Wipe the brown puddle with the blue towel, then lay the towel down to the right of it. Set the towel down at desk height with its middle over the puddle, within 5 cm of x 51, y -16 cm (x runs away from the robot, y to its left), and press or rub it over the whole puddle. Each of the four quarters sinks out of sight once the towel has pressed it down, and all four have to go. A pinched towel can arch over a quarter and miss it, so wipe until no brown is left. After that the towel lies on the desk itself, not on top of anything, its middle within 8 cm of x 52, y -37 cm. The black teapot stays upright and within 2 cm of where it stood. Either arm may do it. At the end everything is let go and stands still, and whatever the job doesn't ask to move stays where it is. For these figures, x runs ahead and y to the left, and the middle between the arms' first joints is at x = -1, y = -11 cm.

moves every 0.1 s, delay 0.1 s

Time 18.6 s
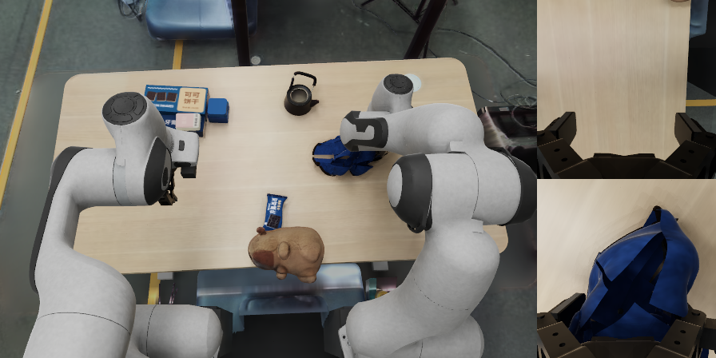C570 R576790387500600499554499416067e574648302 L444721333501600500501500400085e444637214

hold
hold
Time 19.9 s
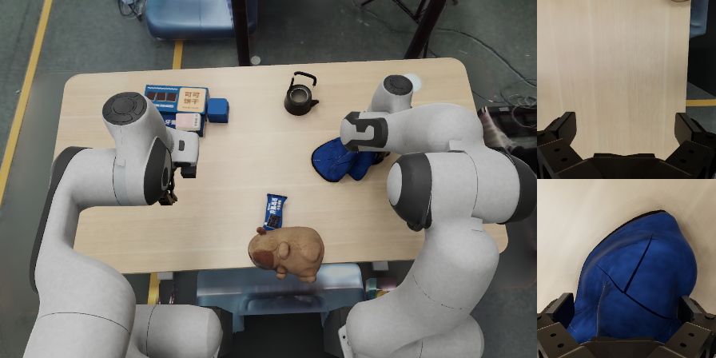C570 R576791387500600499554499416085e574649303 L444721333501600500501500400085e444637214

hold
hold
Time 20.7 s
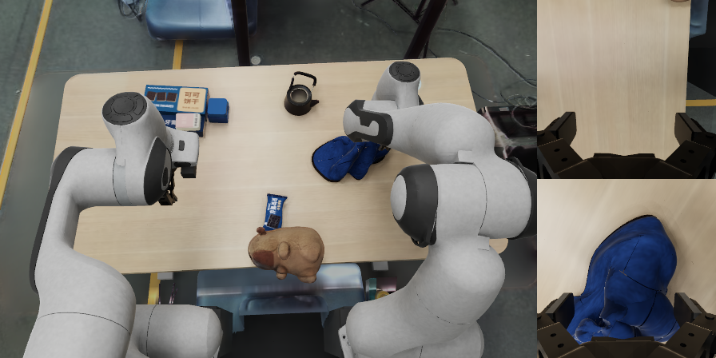C570 R576773388501600500554499416085e573641293 L444721333501600500501500400085e444637214

R500457498
R499475498
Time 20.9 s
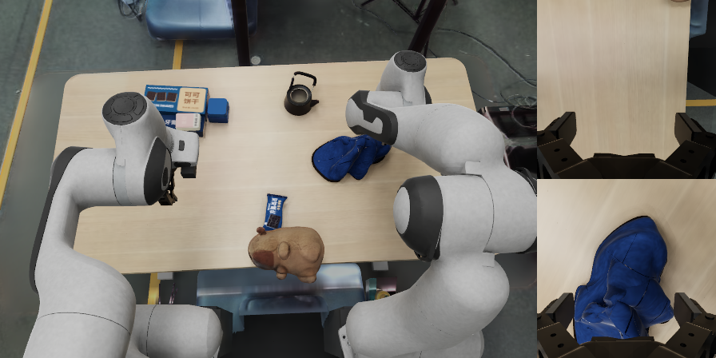C570 R577764388501600500554500416085e572639288 L444721333501600500501500400085e444637214

R499492499
R499505499
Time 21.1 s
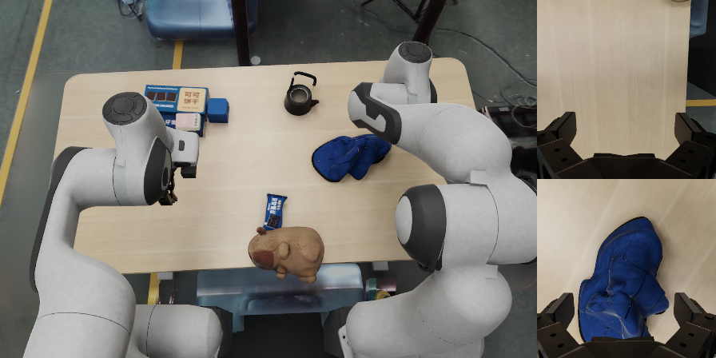C570 R576761388501600499554499416085e572638286 L444721333501600500501500400085e444637214

R500503500
R500498500
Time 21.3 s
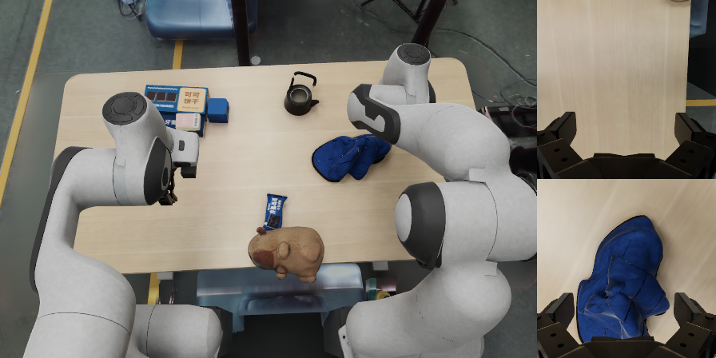C570 R576762388500600499554499416085e572638287 L444721333501600500501500400085e444637214

R500498499
hold
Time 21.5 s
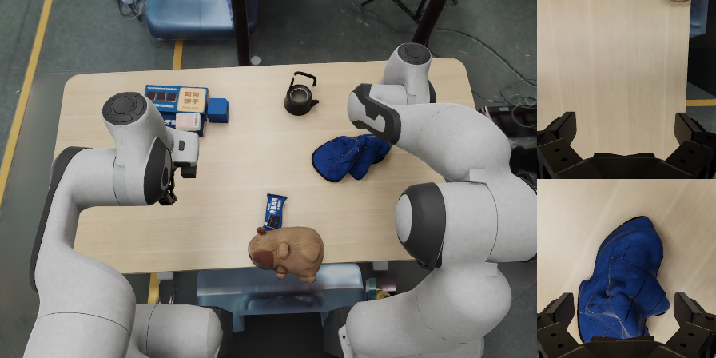C570 R576762388500600499554499416085e572638286 L444721333501600500501500400085e444637214

hold
hold
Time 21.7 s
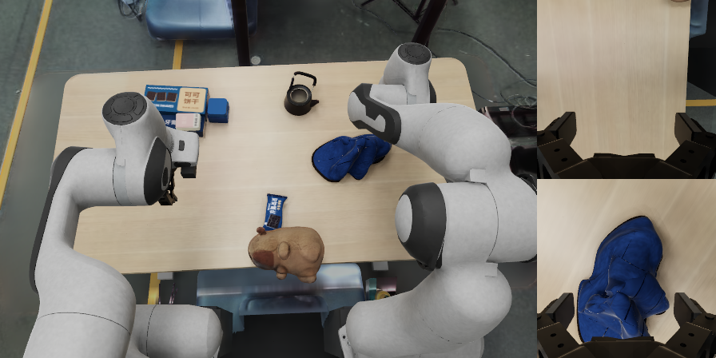C570 R576762388500600499554499416085e572638286 L444721333501600500501500400085e444637214

hold
hold
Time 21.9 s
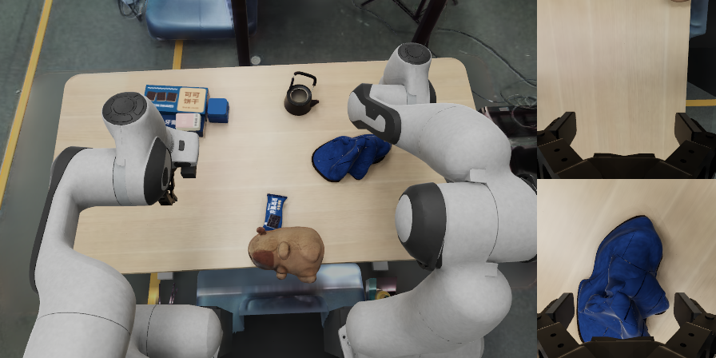C570 R576762388500600499554499416085e572638286 L444721333501600500501500400085e444637214

hold
hold
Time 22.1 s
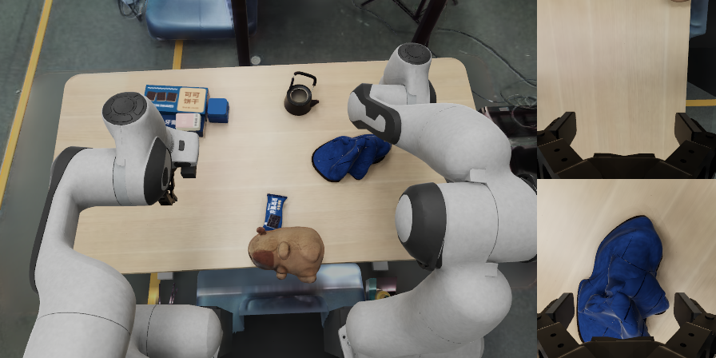C570 R576762388500600499554499416085e572638286 L444721333501600500501500400085e444637214

hold
hold
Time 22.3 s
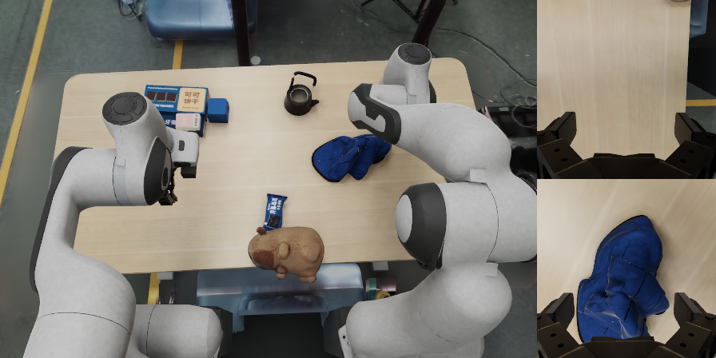C570 R576762388500600499554499416085e572638286 L444721333501600500501500400085e444637214

hold
hold
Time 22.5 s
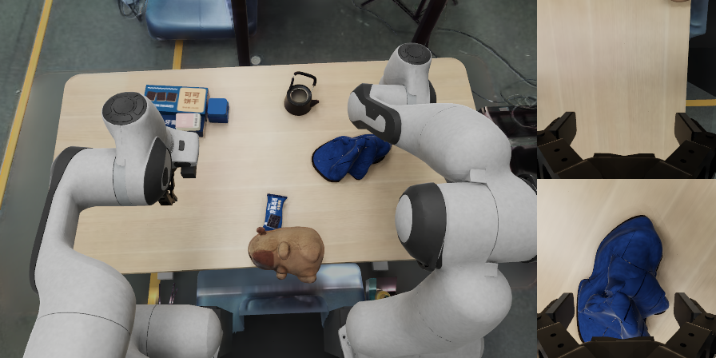C570 R576762387500600499554499416085e572638286 L444721333501600500501500400085e444637214

hold
hold
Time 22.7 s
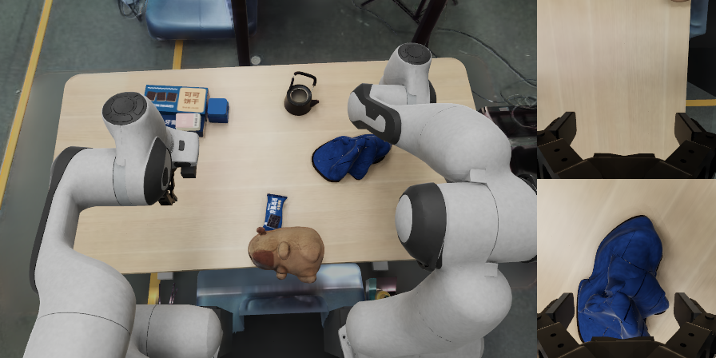C570 R576762387500600499554499416085e572638286 L444721333501600500501500400085e444637214

done
